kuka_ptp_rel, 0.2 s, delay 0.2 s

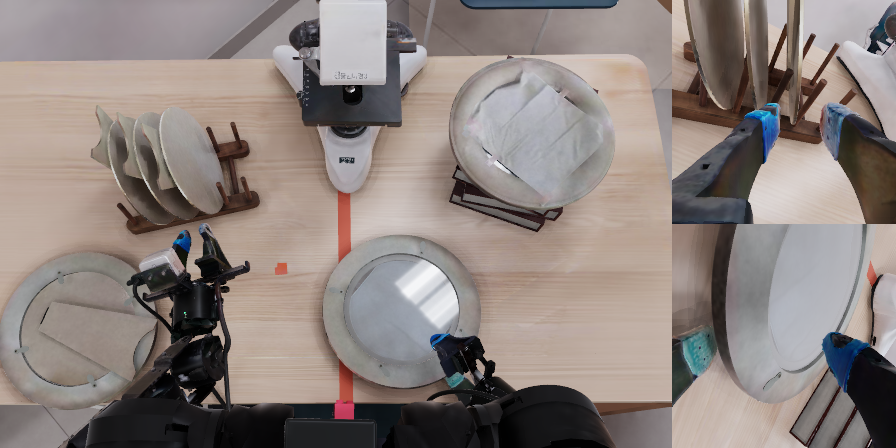R joints -40 30 -8 91 -83 -4 17, 142 -144 44, 60 43 -68, 56 38 74, 69. L joints 5 -36 41 81 -71 18 -40, 317 211 118, 97 11 -20, 18 -92 35, 26. Camera 7 3 998, 34 1 -94, -2 -100 -1

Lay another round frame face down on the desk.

R: PTP_REL {A1 -0.69, A2 4.09, A3 -2.77, A4 -0.24, A5 3.30, A6 -1.68, A7 -2.89}
R: GRIP(70.0)
L: GRIP(24.3)
